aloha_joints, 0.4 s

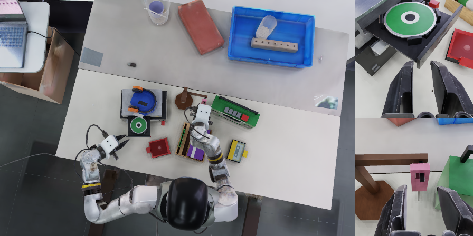R joints -42 1 15 -11 55 62 -73, 368 -29 105, 82 -7 -57, -9 -100 0, 30. L joints 32 57 35 -10 -38 10 -65, 197 260 100, 60 -62 -50, -72 -69 0, 16. Camera 106 41 1333, 16 2 -99, 14 -99 0
[0.563, 0.995, 0.613, -0.179, -0.672, 0.166, -1.143, 0.20, -0.728, 0.012, 0.265, -0.191, 0.962, 1.090, -1.266, 0.37]

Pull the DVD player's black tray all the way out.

[0.564, 0.989, 0.617, -0.178, -0.674, 0.152, -1.163, 0.19, -0.726, 0.039, 0.242, -0.195, 0.935, 1.121, -1.253, 0.38]
